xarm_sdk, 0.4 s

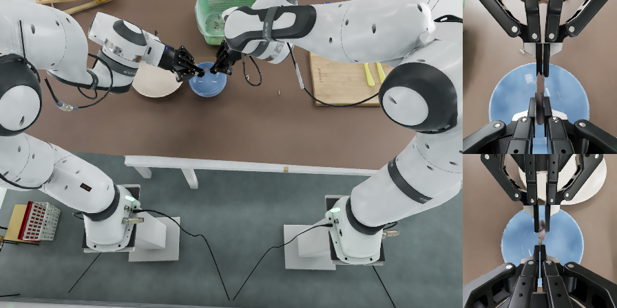R 420 78 104, -6 57 -82, 100 9 -1, 4. L 418 127 90, 7 -76 -64, -100 -10 0, 11. Camera -199 -11 923, 37 2 -93, 5 -100 0
right.set_servo_cartesian([419.7, 77.9, 104.4, -179.6, -34.7, 94.9])
right.set_gripper_position(35)
left.set_servo_cartesian([418.0, 127.0, 90.2, 179.9, -49.9, -84.3])
left.set_gripper_position(105)

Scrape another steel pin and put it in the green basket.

right.set_servo_cartesian([454.8, 47.9, 107.5, -177.9, -32.4, 86.5])
right.set_gripper_position(0)
left.set_servo_cartesian([416.8, 126.3, 88.5, 179.6, -49.8, -84.2])
left.set_gripper_position(0)
